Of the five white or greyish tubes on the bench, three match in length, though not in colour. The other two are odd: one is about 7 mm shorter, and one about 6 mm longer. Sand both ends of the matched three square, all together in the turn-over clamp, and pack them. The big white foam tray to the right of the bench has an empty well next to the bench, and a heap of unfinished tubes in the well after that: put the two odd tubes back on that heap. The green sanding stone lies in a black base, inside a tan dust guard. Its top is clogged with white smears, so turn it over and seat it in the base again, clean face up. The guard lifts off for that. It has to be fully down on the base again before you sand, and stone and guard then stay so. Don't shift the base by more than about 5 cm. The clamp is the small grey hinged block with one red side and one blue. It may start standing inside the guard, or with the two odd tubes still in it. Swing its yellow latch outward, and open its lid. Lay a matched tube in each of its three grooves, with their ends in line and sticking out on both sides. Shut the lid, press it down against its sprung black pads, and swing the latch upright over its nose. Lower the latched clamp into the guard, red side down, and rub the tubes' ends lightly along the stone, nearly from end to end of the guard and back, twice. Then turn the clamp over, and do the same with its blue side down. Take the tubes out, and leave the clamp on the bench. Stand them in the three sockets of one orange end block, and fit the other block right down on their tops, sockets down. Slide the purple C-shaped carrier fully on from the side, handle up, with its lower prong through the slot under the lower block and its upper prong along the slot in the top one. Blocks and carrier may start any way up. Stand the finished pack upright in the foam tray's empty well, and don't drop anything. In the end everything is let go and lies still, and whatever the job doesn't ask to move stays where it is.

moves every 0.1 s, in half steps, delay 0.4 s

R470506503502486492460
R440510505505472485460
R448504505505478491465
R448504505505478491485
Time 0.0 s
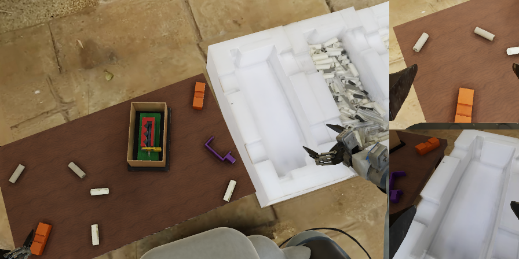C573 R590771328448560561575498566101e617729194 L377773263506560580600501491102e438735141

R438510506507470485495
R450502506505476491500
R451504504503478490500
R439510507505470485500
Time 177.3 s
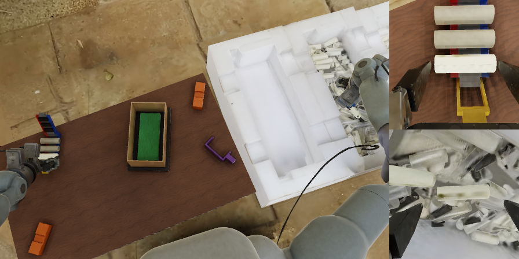C573 R646827383518596520427499568090e622709291 L377815323500586550600500499076e373680228

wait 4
L500462479
L499424460
L502396478499508502500
L511390503497518503500
L509390526496526505500
L504400528496528507500
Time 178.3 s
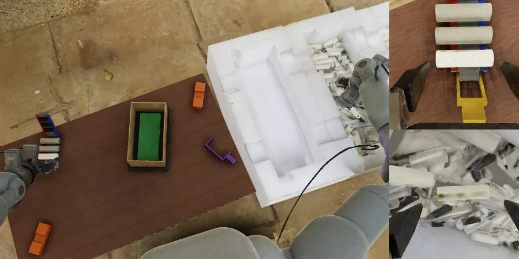C573 R646827383518596520427499568090e622709291 L375809319499587550600501500078e372677222

L502434528493532508500
L499462531493536510500
L494486525490536512500
L493494525491534510500
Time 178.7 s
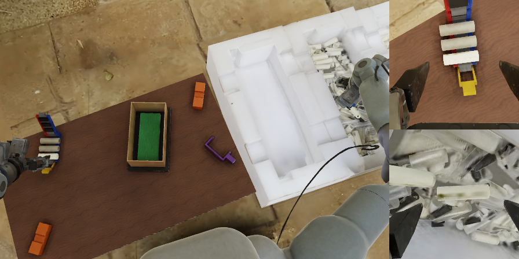C573 R646827383518596520427499568090e622709291 L377791320504589546599504485078e371671213

L494498527491534510500e523464576
L493502525488534511500e526468579
L491502522488536513500
L492500527490534512500
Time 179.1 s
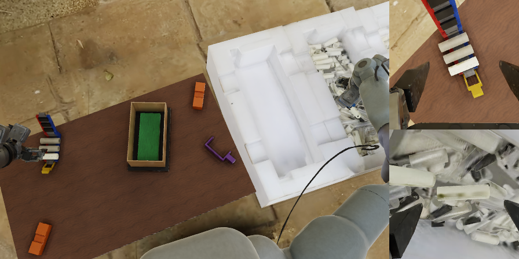C573 R646827383518596520427499568090e622709291 L379783326510592538589509456078e374663223

L493504523490534512500
L493502523490536512500
L493502523489534509500
L493502523489534509500
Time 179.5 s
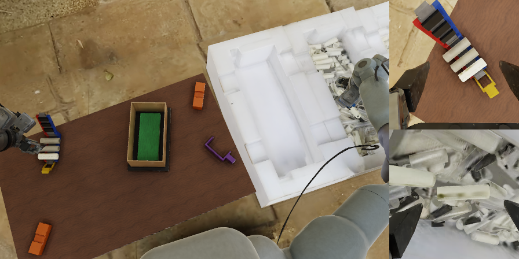C573 R646827383518596520427499568090e622709291 L379783331511595529576511436078e379659236

L493500525490534512500
L493498525490536512500
L494496525490536512500
L493494525490534512500
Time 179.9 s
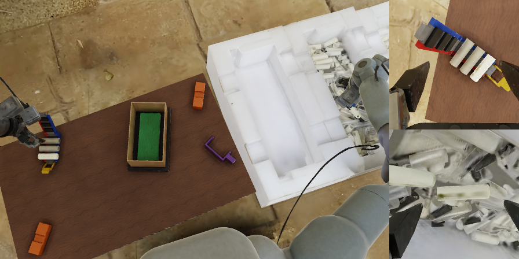C573 R646827383518596520427499568090e622709291 L379784337511598518553510416078e385658250

L495492524491532510500
L494492521493528510500
L491494516493522508500
L495488517491526508500
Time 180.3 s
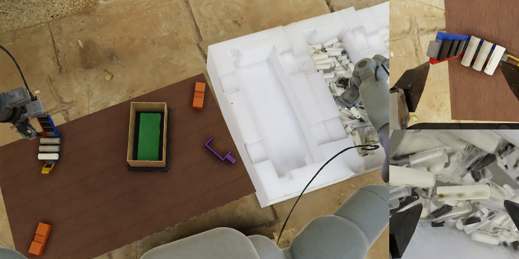C573 R646827383518596520427499568090e622709291 L379783342507599509528507404078e392659261

L494484521491532510500
L497488518496520507500
L494496505
L493502496
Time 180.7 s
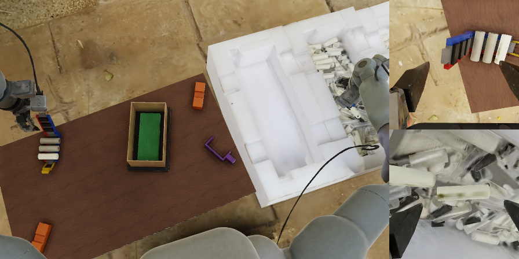C573 R646827383518596520427499568090e622709291 L379781346503600502508502400078e398661268

L495502496
L495500496
L497500495
L497500497
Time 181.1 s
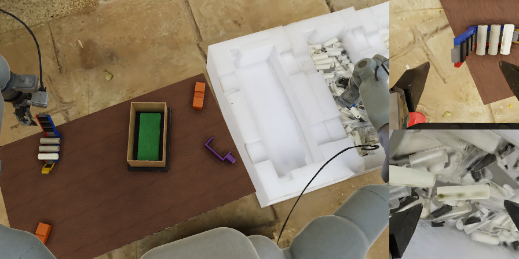C573 R646827383518596520427499568090e622709291 L379779348500600501499501400078e401662271

L497500497
L497500497
L497500497
L497500497
L497500497
L497500497
L497500497
L497500497
L497500497
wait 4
L498524499500500500488
L498550499500500500488
L499566489498500499492
L501562482
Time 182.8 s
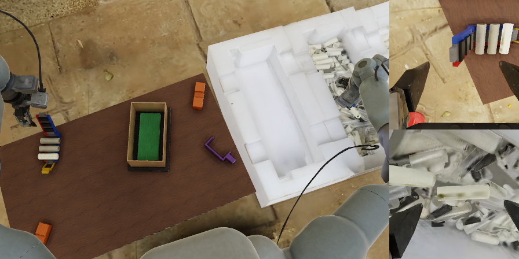C573 R646827383518596520427499568090e622709291 L379780348500600500499500400078e401663271

L499536462
L500516444
L502510436
L508512438
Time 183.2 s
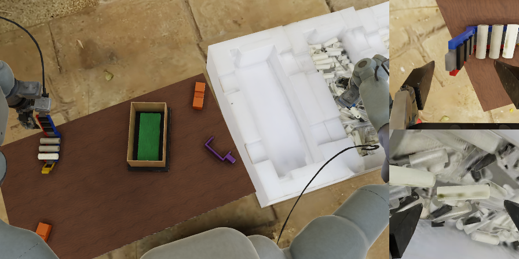C573 R646827383518596520427499568090e622709291 L378788347500600500499500400067e400666272

L509528442
L507538448e475504474
L505538447e475506472
L508534446
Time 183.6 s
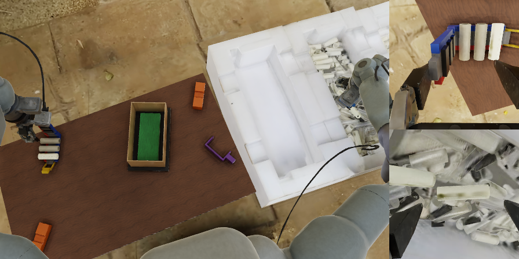C573 R646827383518596520427499568090e622709291 L377793337499600500499500400067e396663267

L509522442
L506508439
L505500462
L505508470
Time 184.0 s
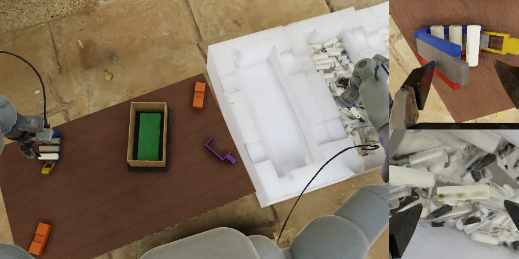C573 R646827383518596520427499568090e622709291 L377799326499600500499500400067e391662261

L504516474
L502518467
L503520482
L502520499
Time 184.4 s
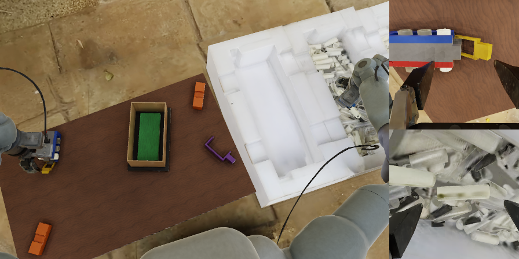C573 R646827383518596520427499568090e622709291 L378802316500600500499500400067e388660255

L501520502
L503516503
L503514505
L503512503
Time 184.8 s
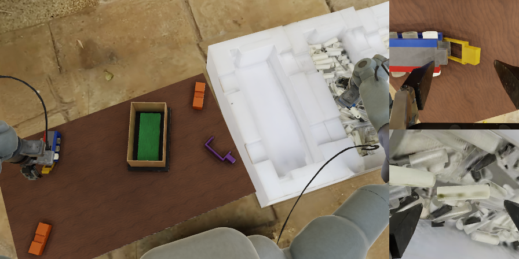C573 R646827383518596520427499568090e622709291 L378805311500600500499500400067e387661254

L503512503
L503514503
L503512503
L503508503
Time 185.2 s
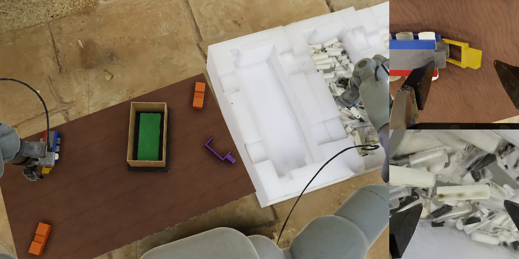C573 R646827383518596520427499568090e622709291 L377808311500600499499499400067e387663255

L504506501
L504506499e495508496
L504506499e495508496
L507506498
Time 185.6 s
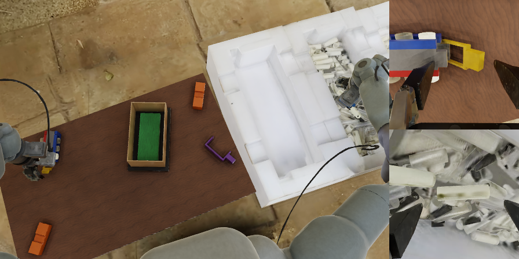C573 R646827383518596520427499568090e622709291 L377809312500600500499500400067e387664255

L505506497
L505506497
L505506497
L505508497
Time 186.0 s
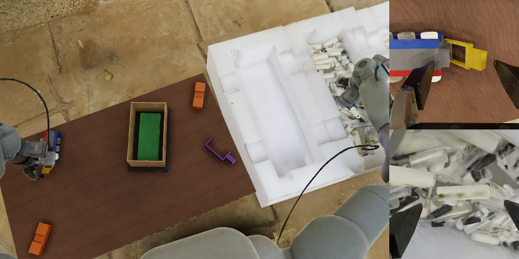C573 R646827383518596520427499568090e622709291 L377809312499600500499500400067e386664255

L505510497
L506508495
L506508495
L506508495
L506508495
L506508495
L506508495
L506508495
L506508495
L506508495
L505510497
L506510495
L506510495
L506510495
L506510495
L506510495
L506510495
L506510495
L506510495
L505510506500500500460
L506510514500500500460
L506512508498500499460
L505514497496500499474
L506514495494500498486
